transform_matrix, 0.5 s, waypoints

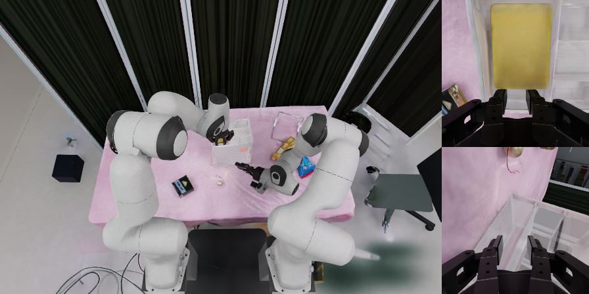R 457 -69 71, 55 77 -33, -4 42 91, 32. L 507 29 233, 0 0 -100, 12 -99 0, 26. Camera -181 -4 1350, 51 2 -86, 0 -100 -3
right matrix: -0.835 -0.039 0.548 0.457 0.484 0.418 0.769 -0.069 -0.259 0.908 -0.330 0.071; gripper: 0.032
left matrix: 0.992 0.124 -0.001 0.507 0.124 -0.992 0.001 0.029 0.000 -0.001 -1.000 0.233; gripper: 0.026

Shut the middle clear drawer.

right matrix: -0.836 -0.039 0.547 0.457 0.484 0.419 0.769 -0.069 -0.259 0.907 -0.332 0.071
left matrix: 0.992 0.124 0.000 0.516 0.124 -0.992 0.002 0.029 0.000 -0.002 -1.000 0.243
